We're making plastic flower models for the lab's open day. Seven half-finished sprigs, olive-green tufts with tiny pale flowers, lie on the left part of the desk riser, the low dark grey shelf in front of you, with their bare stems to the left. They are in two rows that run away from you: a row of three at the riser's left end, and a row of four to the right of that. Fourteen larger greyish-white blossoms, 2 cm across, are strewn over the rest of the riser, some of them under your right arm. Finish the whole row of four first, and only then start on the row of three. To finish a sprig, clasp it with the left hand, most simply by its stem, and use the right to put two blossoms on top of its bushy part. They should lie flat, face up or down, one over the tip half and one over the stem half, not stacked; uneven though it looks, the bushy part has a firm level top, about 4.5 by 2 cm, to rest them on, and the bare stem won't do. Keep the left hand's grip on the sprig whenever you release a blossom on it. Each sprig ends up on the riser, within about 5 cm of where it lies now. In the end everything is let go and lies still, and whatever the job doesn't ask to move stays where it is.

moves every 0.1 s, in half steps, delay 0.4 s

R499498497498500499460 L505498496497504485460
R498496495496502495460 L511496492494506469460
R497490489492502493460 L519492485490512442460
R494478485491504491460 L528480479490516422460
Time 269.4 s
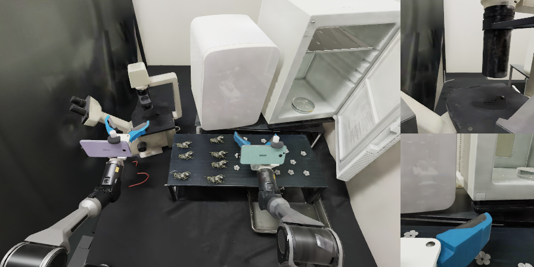C548 R556654392509501600600496491149 L426638400507482598600499493149

R493470480487502491460 L537470470486520392460
R492464477485502490460 L545466468478522372460
R490466476482500490471 L551466469474522359460
R488470475481500492486 L556466469472522355464
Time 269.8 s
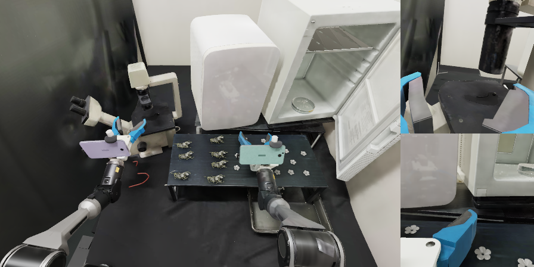C548 R556655390510507599599493491084 L429640399508487599596474489083

R488474473481498494500 L557472470468518353481
R486476472481496494500 L558474472464516353494
R486478472478492495500 L562476474459512353500
R483480473477490497500 L561476476455510353500
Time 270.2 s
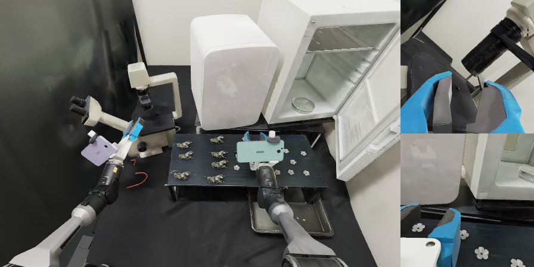C548 R554652387511515598599487491041 L435638395510494599561421490028

R482482470478488499500 L565478476450506354500
R488484468478488499500 L566480479445504354500
R488488468478486499500 L570482481441500357500
R486488467477484501500 L574484481437496361500
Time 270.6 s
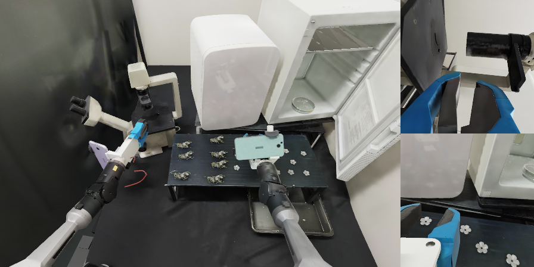C548 R551650382507530595598482498040 L446638391517509598475404513015

R481490467477482501500 L577490485430492364500
R480492466476480503500 L578502490422490367500
R482494465476478503500 L579514493413486371500
R480500466477476505500 L582516492410484376500
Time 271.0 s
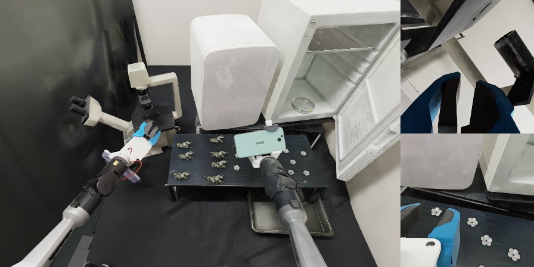C548 R549650378502542591598482506040 L454637388527521594421448534015

R477510467475474509500 L583516493409480382500
R475514466474470511500 L585514494406480388500
R475514466475470512500 L588516498402478395500
R475514466477468513500 L590516499398476399500
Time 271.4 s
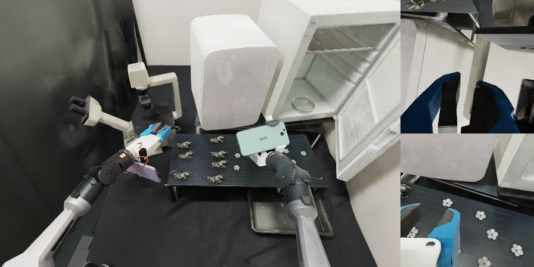C548 R546649372490555583597485521040 L467639387542538582412537528015

R475512471482472513500 L590520499393474408500
R478510474483474514500 L587522499390472413500
R482504479489480512500 L583522502393474424500
R486502483492482511500 L579522502398476433500
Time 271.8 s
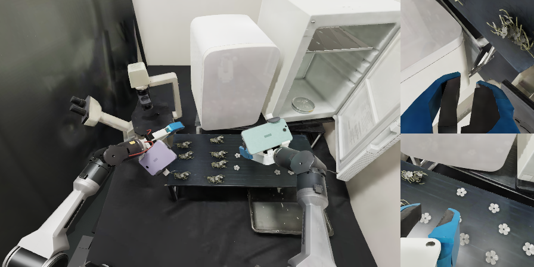C548 R543651367475565572593495537040 L481643387558549565449584482015

R490498490496490507500 L570518501413480446500
R492496493498494504500 L561514501424484456500
R495494497 L548506499442490468500
R495492497 L536500497456492476500
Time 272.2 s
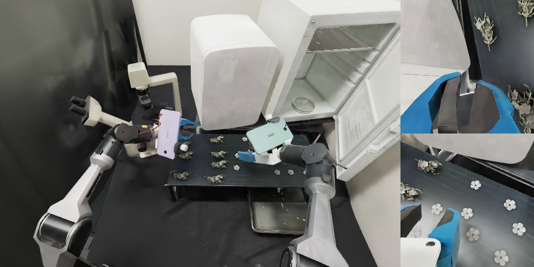C548 R541654364463569563588504548040 L495648389571554545493569428015

R495494497 L522494494476496485500
R495494497 L511488492489500492500
R496496498 L507486492498502495500
L504484493
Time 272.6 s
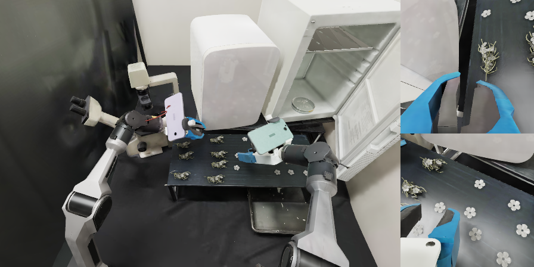C548 R541654363461569561587505550040 L503652391577554533511540409015

L504486493
L503486495
L500488496
L500490496
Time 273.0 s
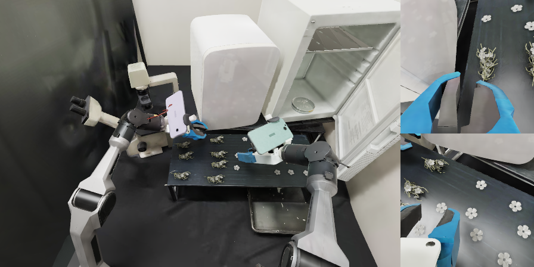C548 R540653363460569561586505551040 L504653391579553530514532406015

L500492496
L500494496
L500494496
L499496497
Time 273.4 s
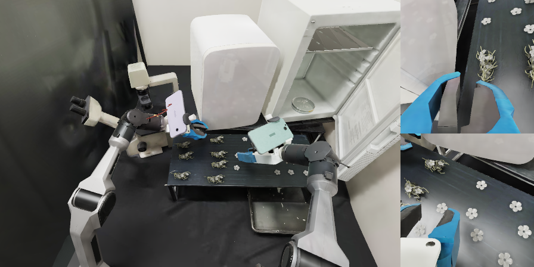C548 R540653363460568561586505550040 L505652390580552530514532406015

hold
hold
hold
R492506507497502501500 L505512496496502500500
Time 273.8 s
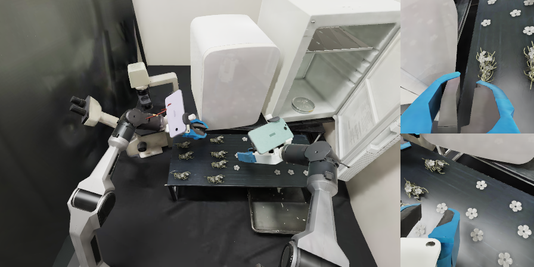C548 R540653363460568561586505550040 L505651390580552530514532406015

R484510516494506499500 L509522491493504501500
R478524529489510499500 L515536490489506499500
R476534539489512496500 L519548490487506500500
R484538537493512496500 L519552494488506500500
R494536533496508495500 L518552496490504501500
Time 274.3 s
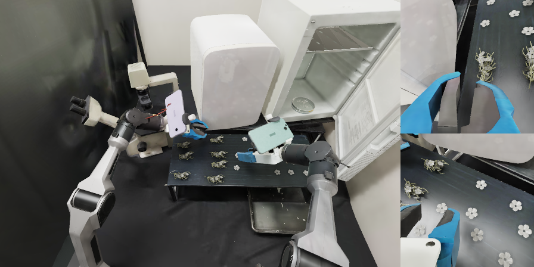C548 R539653364460569560587508549040 L505651389580552529513532406015

R498528524 L514544499492502502500
R500526516 L513536500
R501518510 L512526502
R500512504 L511522504
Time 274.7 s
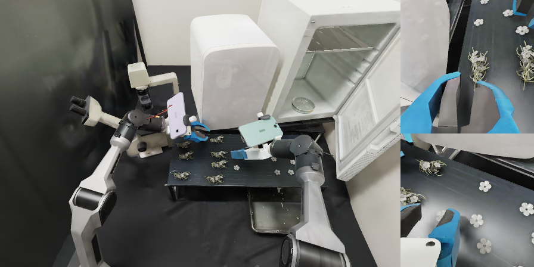C548 R535658369463573558589510544040 L506656388581553525511528405015

R501510503 L511518506
R502508501 L511516506
R502508501 L511516506
R502508501 L510518507
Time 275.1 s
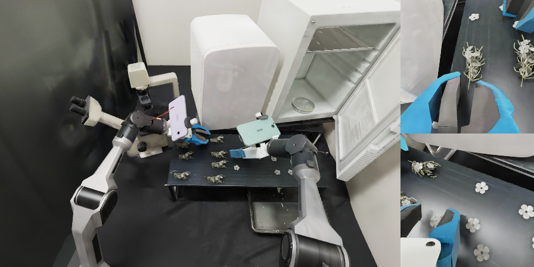C548 R535661371464573558590510543040 L507658387581554523510526404015

R502506501 L506514506498500499495
R502504501 L504508502500500500495
L502502501500500500495
L500500500500500500495
L500498500500500500495
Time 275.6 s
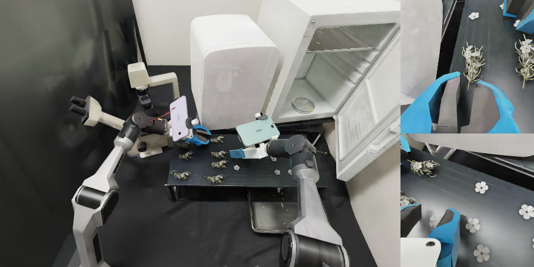C548 R535661371464573558590509543040 L508660388581554523510525404013

hold
hold
hold
hold
